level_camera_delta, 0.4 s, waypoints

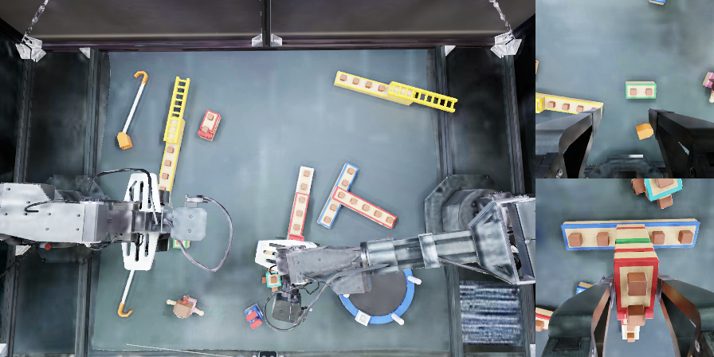R 48 767 -69, 1 100 0, -98 1 20, 31. L -189 649 -3, 17 99 0, -1 1 -100, 43. Camera 853, -1 99 11, 100 1 0

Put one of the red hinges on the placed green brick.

R504514501500501497469 L500500500500500500501
